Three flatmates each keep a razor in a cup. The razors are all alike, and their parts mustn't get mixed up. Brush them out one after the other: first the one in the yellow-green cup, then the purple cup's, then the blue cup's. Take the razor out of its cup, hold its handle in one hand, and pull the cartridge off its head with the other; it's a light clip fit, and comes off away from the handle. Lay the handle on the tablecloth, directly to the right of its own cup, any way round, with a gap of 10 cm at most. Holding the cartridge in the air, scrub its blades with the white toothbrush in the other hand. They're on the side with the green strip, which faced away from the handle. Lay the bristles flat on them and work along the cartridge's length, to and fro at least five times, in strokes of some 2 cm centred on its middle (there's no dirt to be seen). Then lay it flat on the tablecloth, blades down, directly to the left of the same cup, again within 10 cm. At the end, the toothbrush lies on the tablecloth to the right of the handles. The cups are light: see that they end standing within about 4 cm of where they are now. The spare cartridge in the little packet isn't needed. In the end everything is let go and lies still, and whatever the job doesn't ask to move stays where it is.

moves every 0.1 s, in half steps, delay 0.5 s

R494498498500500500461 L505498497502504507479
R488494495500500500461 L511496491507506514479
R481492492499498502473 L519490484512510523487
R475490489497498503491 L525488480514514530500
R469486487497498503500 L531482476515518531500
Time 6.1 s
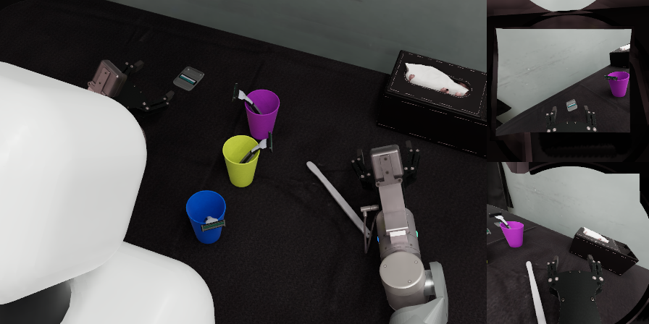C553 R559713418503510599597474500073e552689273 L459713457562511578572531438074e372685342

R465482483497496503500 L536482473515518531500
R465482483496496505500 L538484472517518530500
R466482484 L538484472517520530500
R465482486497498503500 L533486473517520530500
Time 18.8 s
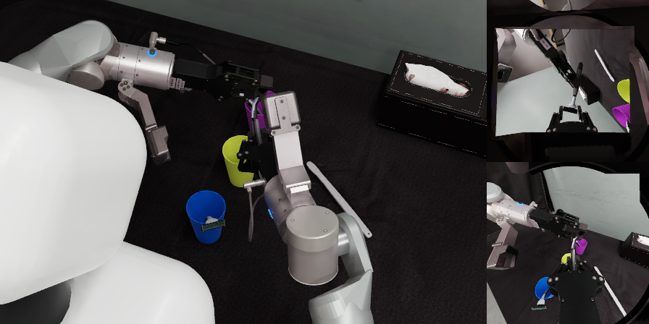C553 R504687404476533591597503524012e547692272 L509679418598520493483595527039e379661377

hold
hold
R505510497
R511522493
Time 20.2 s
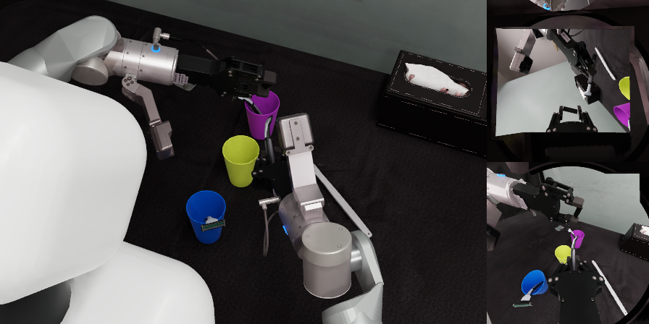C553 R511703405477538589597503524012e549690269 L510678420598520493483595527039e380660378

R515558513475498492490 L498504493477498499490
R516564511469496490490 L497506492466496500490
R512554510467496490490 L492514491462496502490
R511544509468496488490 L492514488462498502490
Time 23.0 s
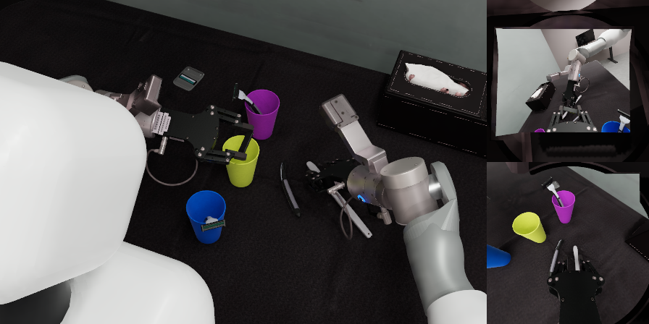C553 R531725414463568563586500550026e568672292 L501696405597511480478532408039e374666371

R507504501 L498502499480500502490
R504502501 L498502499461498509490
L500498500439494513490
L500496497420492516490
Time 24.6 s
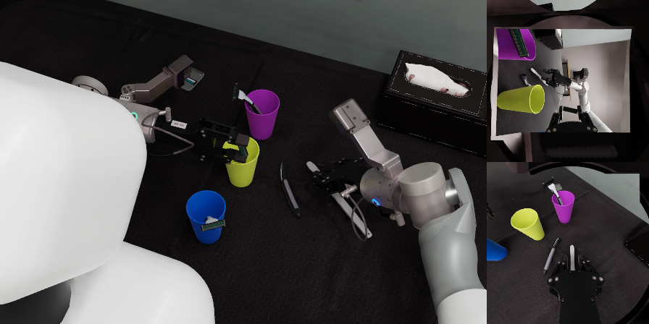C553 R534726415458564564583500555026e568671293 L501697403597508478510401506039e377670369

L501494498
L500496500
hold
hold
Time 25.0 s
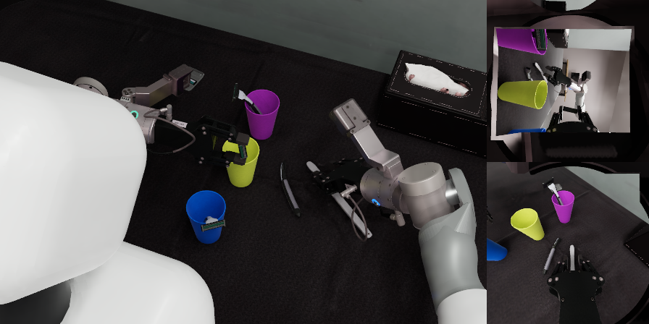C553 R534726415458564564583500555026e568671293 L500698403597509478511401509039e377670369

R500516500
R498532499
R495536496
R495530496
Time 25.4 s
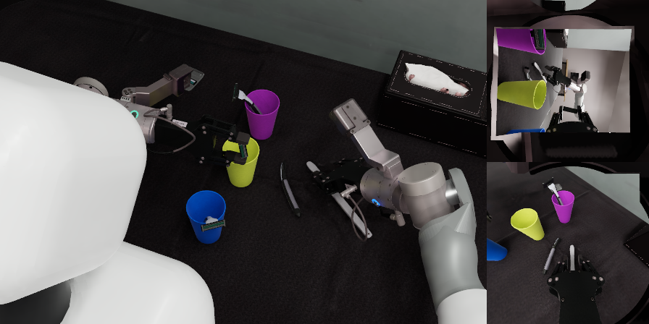C553 R534726415458564564583500555026e568671293 L501697403597508478510401509039e377670369

R498520499
R497516497
R497510497500498500473
R496506499500498500473
R496504499500500500485
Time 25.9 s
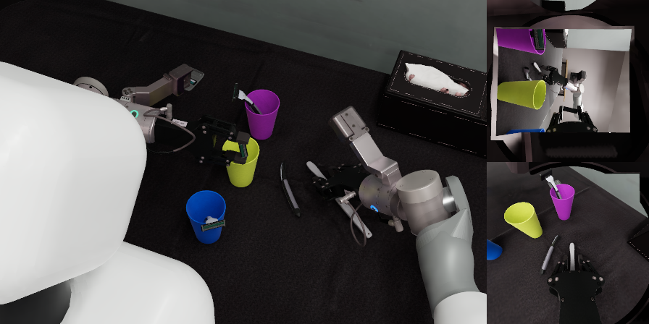C553 R534731415458564564583500555026e567672293 L501697403597508478510401509039e377670369

R497502497500500500488
R497502497500500500488
R497502497497500500488
hold
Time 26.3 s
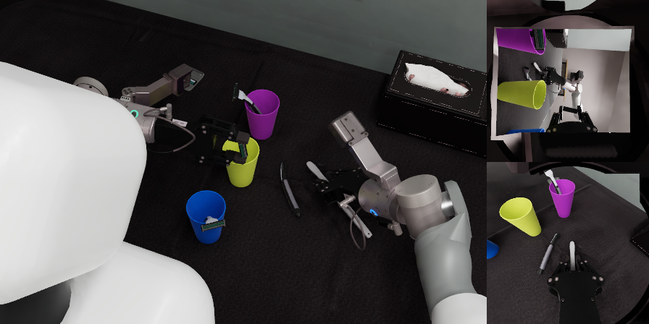C553 R534733415458564564583500555012e567673293 L500697403597508478510401509039e377670369

hold
R498496499
R498490499500498500490
R498478499507492498490
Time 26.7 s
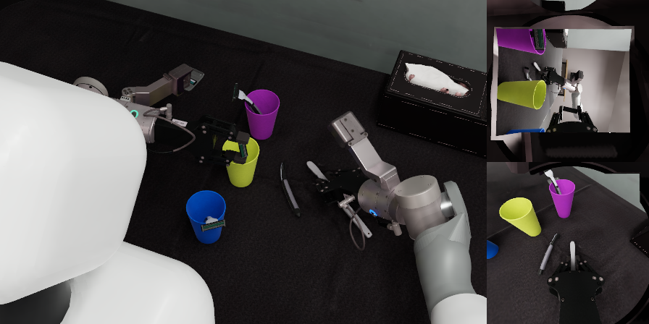C553 R534733415458564564583499555012e567673293 L500697403597508478510401509039e377670369

R500466500514488496490
R495458496519480493490
R491454492523476491490
R483450486526476491490
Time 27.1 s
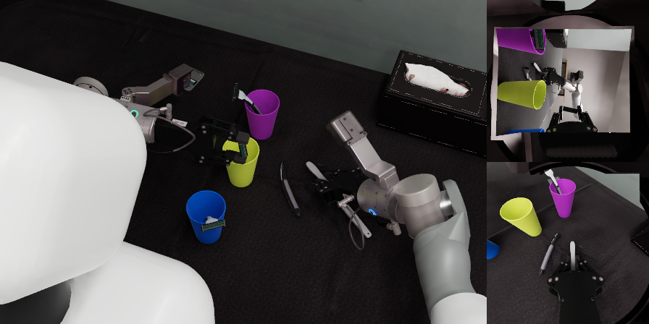C553 R533733414457565563583500556012e567673293 L500697403597508478510401509039e377670369

R476448479528476492490
R468452473528476492490
R466456469526476491490
R465458470528478492490
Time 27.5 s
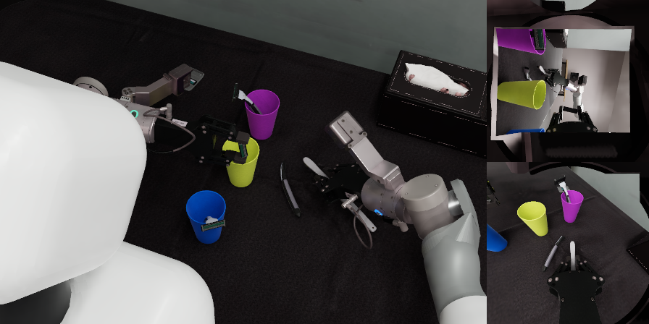C553 R532725413451558565574489566012e569671290 L500697403597508478510401509039e377670369

R462460473529480491490
R464464474529480491490
R463464476531480492490
R467470480531482492490
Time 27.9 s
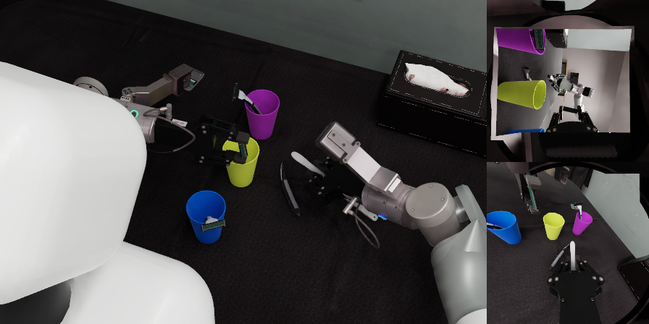C553 R527717409444549567562472573012e572668286 L500697403597508478510401509039e377670369

R467472483531482492490
R472474487531484492490
R472476489532484493490
R475478492532486493490
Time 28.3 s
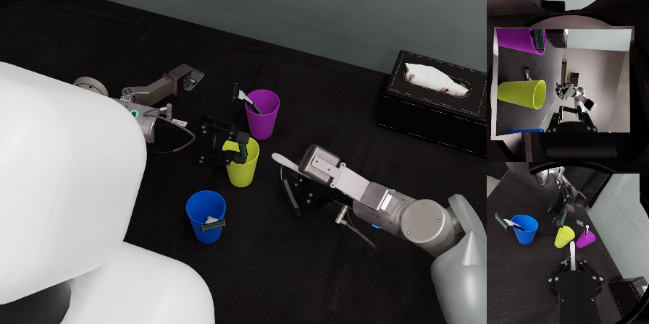C553 R518708403436537567546449573012e574667281 L500697403597508478510401509039e377670369

R479482497532488493490
R484484500532488493490
R489486504532490493490
R495490506535490493490
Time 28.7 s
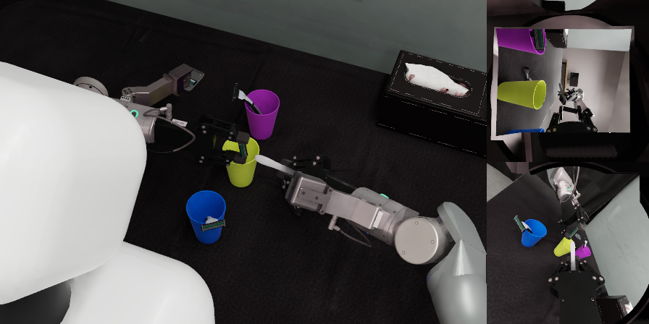C553 R512702399429526565533430564012e573668280 L500697403597508478510401509039e377670369

R496492507536490494490
R499494510534494495490
R499494510534494495490
R501494508535494496490
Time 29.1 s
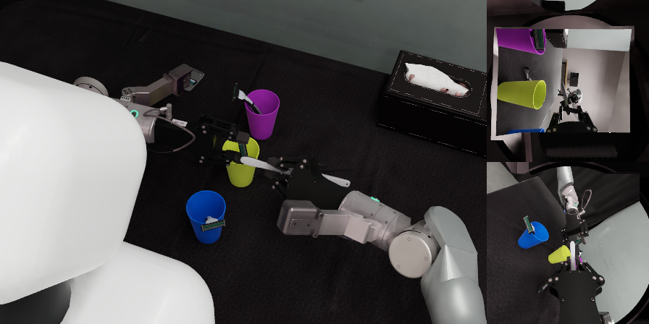C553 R508700398424515563523415547012e571670281 L500697403597508478510401509039e377670369

R503494508534496497490
R503494508527498499490
R503494508520500498490
R502494507511500499490
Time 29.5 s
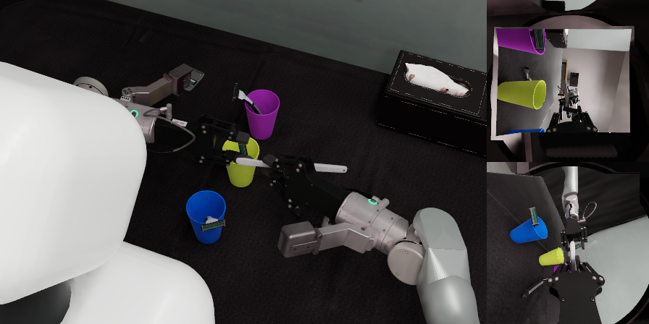C553 R506699399420503559515404524012e567675284 L500697403597508478510401509039e377670369

R503494505
R503494505
R505494504
R505494504
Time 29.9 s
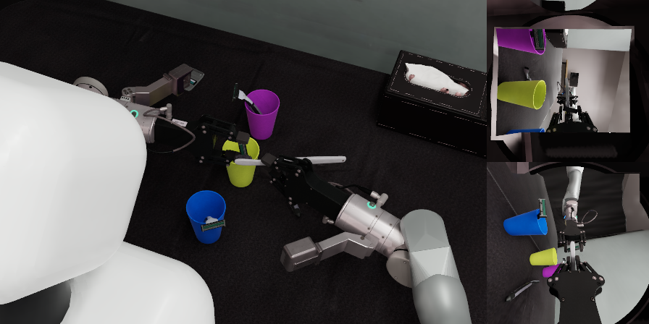C553 R506699399418493556511401505012e563679287 L500697403597508478510401509039e377670369

R502494504
R500496503
hold
hold
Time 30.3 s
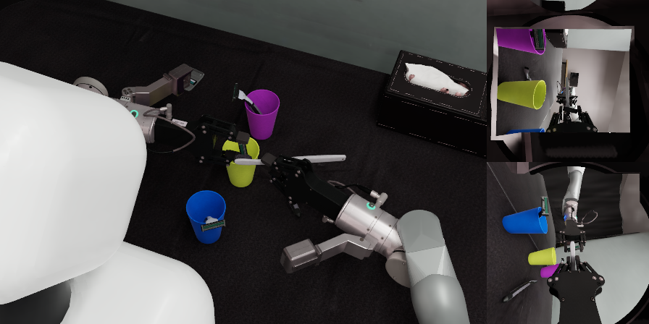C553 R506699399418492556512401504012e563679288 L500697403597508478510401509039e377670369

hold
R500498506
R499496510
R499498510
R498500509
R500500506e509490508
Re510490503 L503502497
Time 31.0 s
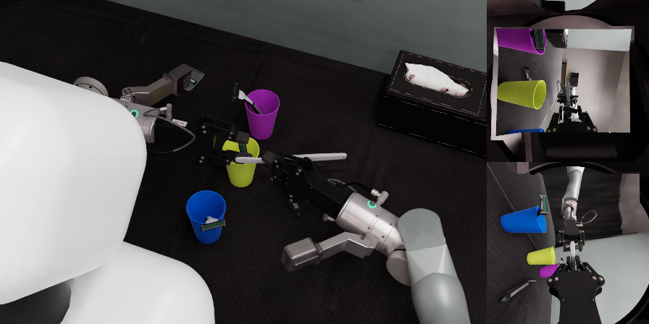C553 R506698400418492557512401503012e562679288 L500697403597508478510401509039e377670369

L502502494
L502502494
L501502496
L501500496
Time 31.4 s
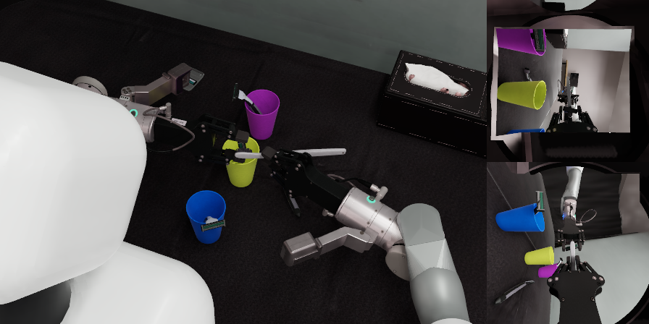C553 R506697402418492556512401503012e562679290 L500697404597508478510401509039e377670369

L501500496
hold
R499492502502502504490
R497482500503502508490
R500494500500500503490
R502512501497500495490
R503522503495500490490
R504528501495500490490e513484509
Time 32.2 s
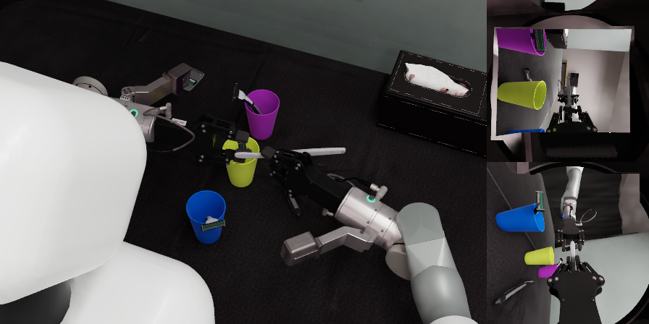C553 R506697402418491556512401503012e563678290 L500697404597508478510401509039e377670369

R502508501498500499490e512484508
R498490499502500504490
R494478498506500508490
R494474498506500508490
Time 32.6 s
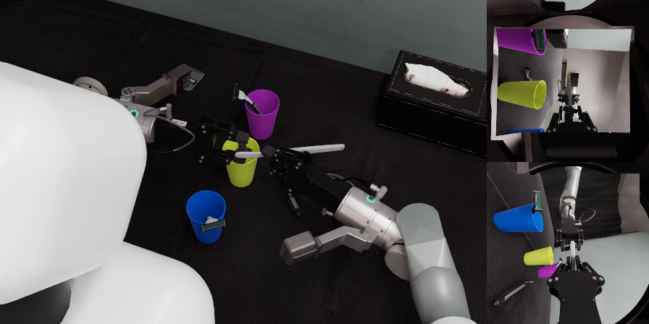C553 R506698402418493557511401504012e564678290 L500697403597508478510401509039e377670369

R496496499502498501490
R498514499495498496490
R503524500494498492490e509488508
R503530500493498489490e512486508
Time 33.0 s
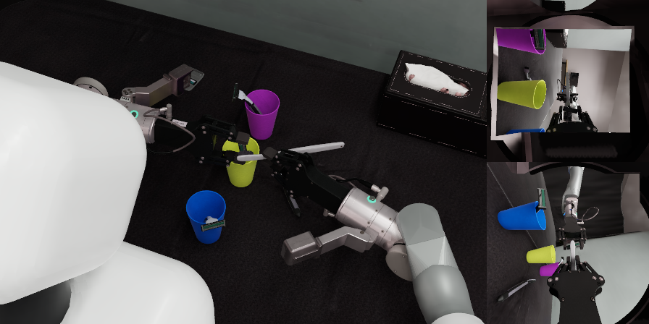C553 R507698402418492557512401503012e565676291 L500697403597508478510401510039e377670369

R501516498498500496490
R497492497502500504490
R494480498503500508490
R494474498505500510490
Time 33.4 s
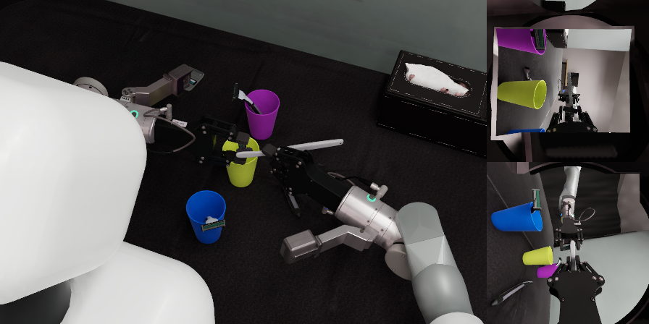C553 R506697402418491557513401503012e565676291 L500698403597508478511401509039e377670369

R496494499502500501490
R498514499497498495490
R501524498494498492490
R503530500494498492490e509486508
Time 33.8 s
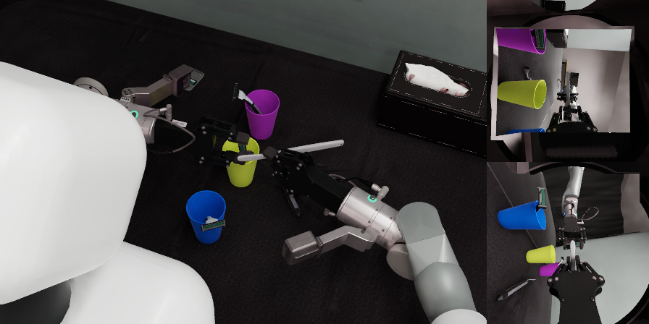C553 R507698403418492557512401504012e566675292 L500697403597508478510401510039e377670368

R498508499498500499490e509488505
R497488497503500503490
R494476498506500508490
R493476496505500510490
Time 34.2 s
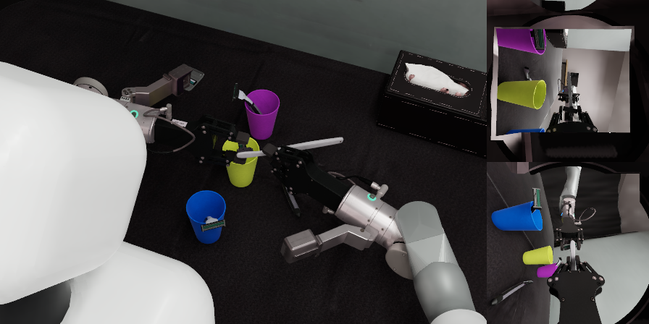C553 R506698403418493557511401504012e566674292 L500697403597508478510401510039e377670369

R494498498500500503490
R498514499497498495490
R500526500494498492490
R503528500494498492490
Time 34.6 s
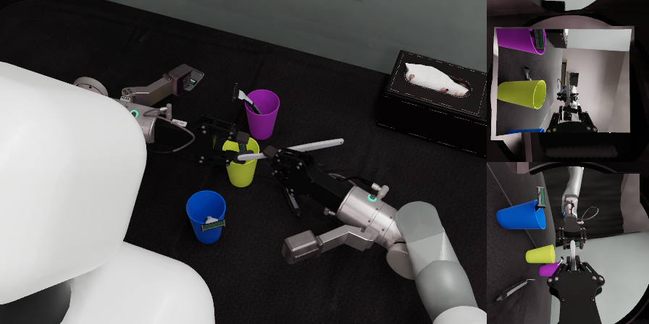C553 R507698403418492557512401503012e567673293 L500697403597508478510401510039e377670369

R498508499498498499490
R494488498502500504490
R493478496505500507490e506494500
R493474496506500508490e504494501
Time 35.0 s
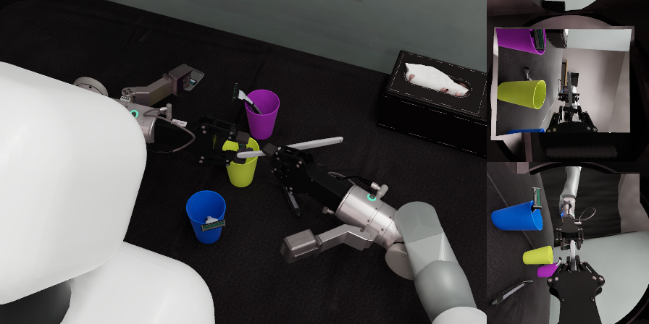C553 R507698403418493557512401504012e567673292 L500697403597508478510401509039e377670369

R496496499502498501490
R498516499497498495490
R500526500494498492490
R503528500492498491490
